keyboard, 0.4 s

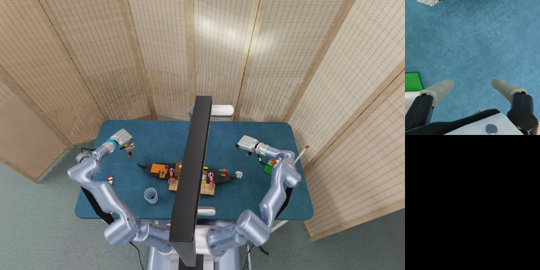R 261 1179 657, -1 100 0, -79 0 62, 49, tips 3 64 133, 5 135 140, -7 87 84, -25 86 81, -44 91 80. L -432 1140 675, -16 98 11, 55 -1 84, 18, tips -1 72 135, 1 116 142, 11 83 87, 29 83 82, 48 89 80. Camera 1333, 1 83 55, 100 -2 0

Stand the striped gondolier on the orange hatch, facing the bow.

R> d3 f8 w12 z6 L> d44 r16 s19 e11 x18
